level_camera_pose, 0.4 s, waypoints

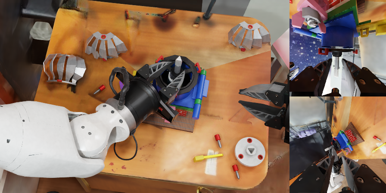R 192 713 296, -79 43 44, 14 82 -56, 23. L 63 746 376, 65 24 72, -74 1 67, 29. Camera 924, 0 92 39, 100 0 0
R548678324421543544514582444023 L516686344565524572426501567029

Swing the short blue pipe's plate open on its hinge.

R540667328419554523548584473022 L506680330558540571422501563030
